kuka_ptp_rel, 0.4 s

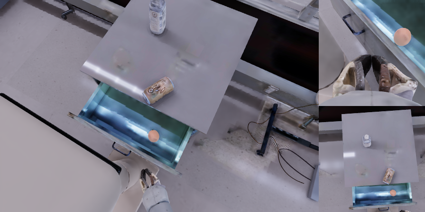R joints -78 0 51 134 65 62 -125, 114 -119 -110, 44 69 -58, 85 -53 1, 0. Camera 192 -141 657, 25 14 -96, 50 -87 0

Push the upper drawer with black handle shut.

PTP_REL {A1 2.30, A2 5.09, A3 3.33, A4 0.31, A5 1.49, A6 -7.59, A7 -0.59}
